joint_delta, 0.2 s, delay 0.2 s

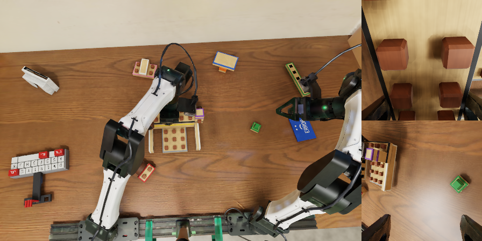R joints -33 106 97 -88 -40 -41, 328 -338 213, 27 58 -77, 17 -81 -56, 61. L joints -31 136 122 -80 -4 59, 389 40 69, -4 12 -99, -100 -1 4, 63. Camera 48 -5 911, 35 0 -94, -4 -100 -1

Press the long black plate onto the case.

R500500500500500500501 L495551517482488490459
